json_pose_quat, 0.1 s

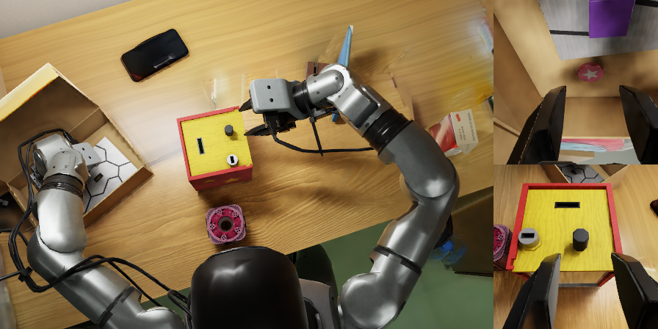R 319 -26 167, -4 82 -58, 100 4 -1, 36. L 271 358 35, -20 36 -91, -87 -50 -1, 39. Camera 97 10 942, 19 -3 -98, -15 -99 0
{"right": {"position": [0.319, -0.026, 0.167], "rotation": [0.334, -0.616, -0.639, -0.317], "gripper": 0.036}, "left": {"position": [0.271, 0.358, 0.035], "rotation": [0.108, -0.846, 0.489, 0.181], "gripper": 0.039}}

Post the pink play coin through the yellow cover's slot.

{"right": {"rotation": [0.334, -0.616, -0.639, -0.316]}, "left": {"position": [0.271, 0.361, 0.031], "rotation": [0.114, -0.845, 0.489, 0.183], "gripper": 0.040}}
